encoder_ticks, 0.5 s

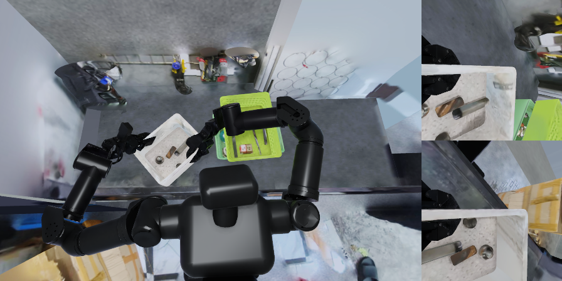R joints 82 -162 -63 -100 -50 9 41, 286 131 95, -37 49 -79, 76 65 4, 15. L joints 38 71 27 -116 48 27 -38, 405 324 98, 44 -59 -68, -76 -64 6, 15. Camera -7 31 1212, 32 0 -95, -4 -100 -1
2979,202,1336,907,1481,2153,2518,15,2480,2860,2354,728,2594,2354,1621,15

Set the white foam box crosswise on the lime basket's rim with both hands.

2860,281,1250,796,1389,2240,2571,0,2467,2870,2559,628,2682,2556,1572,0
